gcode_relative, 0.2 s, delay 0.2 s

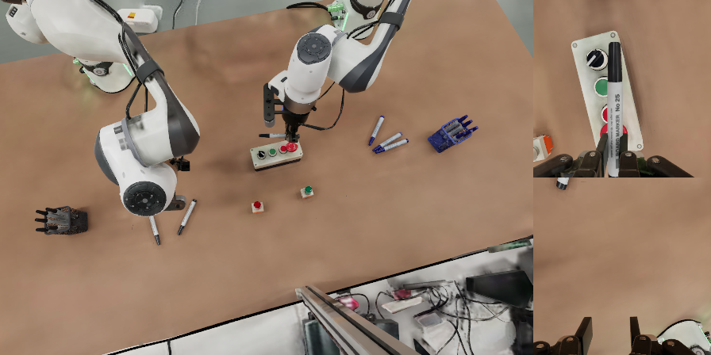R 500 -316 203, -54 -13 -83, -14 -96 24, 39. L 488 66 154, 5 -9 -99, -97 23 -7, 13. Camera 827 -93 951, -26 7 -96, 24 97 0

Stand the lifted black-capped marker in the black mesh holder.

T1 G91 G1 X-8.4 Y24.3 Z2.0 A2.0 B-1.5 C-7.5 S39.7
T2 G91 G1 X-13.9 Y-21.9 Z0.6 A-0.9 B0.5 C6.4 S0.4
